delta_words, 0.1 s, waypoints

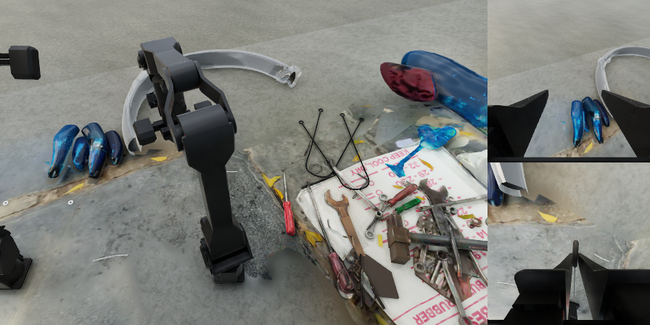R -150 577 520, 1 100 -2, 90 0 43, 6. L -496 405 581, -2 67 74, 100 1 2, 86. Camera 674, 1 78 62, 100 -1 0

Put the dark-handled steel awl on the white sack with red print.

R right 21 away 21 cw 11 close 6 L open 1
